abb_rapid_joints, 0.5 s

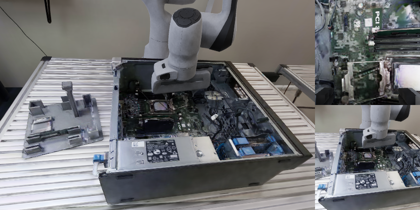R joints 23 6 8 -165 37 165 18, 276 150 80, -14 12 -98, 37 -92 -16, 77. Camera 765 150 477, -71 -11 -69, -26 96 11
MoveAbsJ [23.2,6.1,8.0,-165.2,36.8,164.8,17.7], vmax, fine, tool0;
g_MoveTo 76.9;

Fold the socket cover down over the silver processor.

MoveAbsJ [21.4,10.7,9.6,-163.5,40.3,167.5,12.7], vmax, fine, tool0;
g_MoveTo 78.0;
